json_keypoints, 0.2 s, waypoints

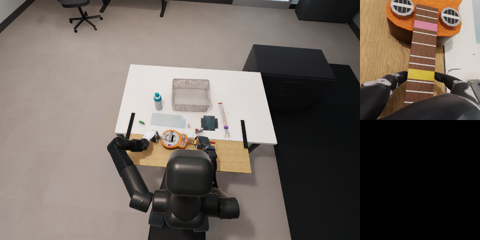R 466 -64 52, 14 59 -79, 98 2 19, 33, tips -17 91 168, -16 148 178, -33 104 137, -39 104 115, -53 104 115. L 488 227 27, -1 -71 -71, 100 -3 2, 15, tips 42 112 146, 41 157 144, 50 116 106, 63 116 91, 86 113 82. Camera -88 29 1286, 52 3 -86, 8 -100 2
{"right": {"points": [448.6, -135.3, 146.9, 439.4, -64.8, 46.6, 491.8, -63.6, 56.8], "thumb": [-16.6, 91.4, 168.0], "index": [-15.9, 147.9, 177.9], "middle": [-33.4, 104.4, 136.7], "ring": [-38.9, 104.2, 115.3], "little": [-53.5, 103.9, 114.7]}, "left": {"points": [488.8, 312.3, 112.3, 505.1, 227.0, 27.7, 470.4, 227.9, 27.2], "thumb": [41.7, 112.0, 146.2], "index": [40.8, 156.9, 144.4], "middle": [49.9, 116.3, 106.3], "ring": [62.6, 115.7, 91.1], "little": [85.6, 113.3, 82.0]}}

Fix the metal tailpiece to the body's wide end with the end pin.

{"right": {"points": [449.9, -125.5, 146.2, 446.8, -54.9, 47.4, 484.6, -53.7, 54.5], "thumb": [-16.7, 90.7, 168.2], "index": [-15.9, 148.8, 177.9]}, "left": {"points": [487.5, 299.3, 113.4, 495.6, 213.9, 28.9, 475.1, 214.7, 28.6], "thumb": [41.7, 111.3, 146.5], "index": [40.8, 156.7, 144.4]}}
